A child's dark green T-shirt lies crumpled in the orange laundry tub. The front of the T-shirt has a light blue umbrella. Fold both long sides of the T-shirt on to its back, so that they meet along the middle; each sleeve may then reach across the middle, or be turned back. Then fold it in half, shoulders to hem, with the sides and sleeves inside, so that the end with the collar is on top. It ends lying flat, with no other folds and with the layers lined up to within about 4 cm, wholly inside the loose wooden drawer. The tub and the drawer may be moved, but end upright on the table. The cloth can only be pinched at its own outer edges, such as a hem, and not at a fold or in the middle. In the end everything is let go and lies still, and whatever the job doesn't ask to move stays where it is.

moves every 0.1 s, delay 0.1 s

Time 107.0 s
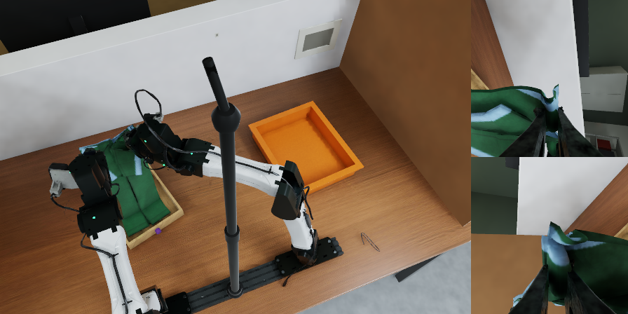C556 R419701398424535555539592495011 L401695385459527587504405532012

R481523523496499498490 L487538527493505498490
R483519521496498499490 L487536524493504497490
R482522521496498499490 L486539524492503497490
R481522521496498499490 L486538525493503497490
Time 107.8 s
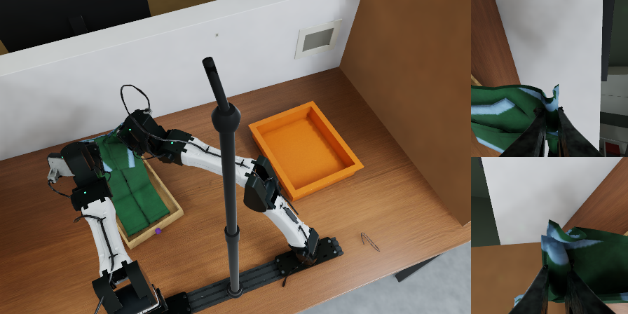C556 R407717414427543553543589488011 L389712401463535586500407538012

R481523521 L486537522496502500490
R481521521501498503490 L486535522498502501490
R482518520502498503490 L486537520498502501490
R488513513502498501490 L492534512496502500490
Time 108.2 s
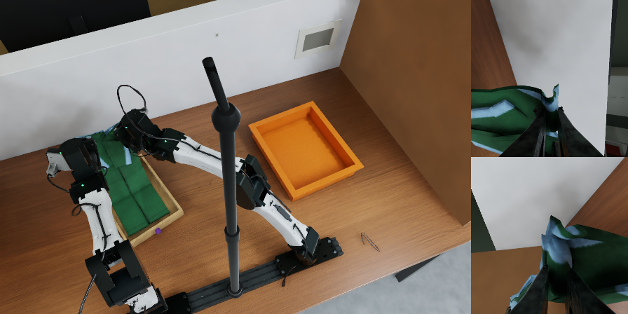C556 R402726422426542553542590487011 L384718409463533587502407536012

R489510511502498501490 L495531509496502500490
R489506510503498502490 L495525509497502501490
R490506510503498502490 L495526509497502500490
R491509509503498501490 L496528507496502500490
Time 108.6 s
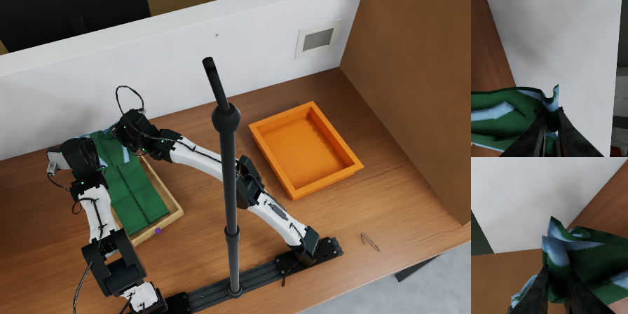C556 R398730426426541553541590488011 L381723413462532587502406535012

R493508508 L497524506497502500490
R493506507 L498522505497502500490
R494504507 L498523505496502500490
R494505506 L498524504496502500490
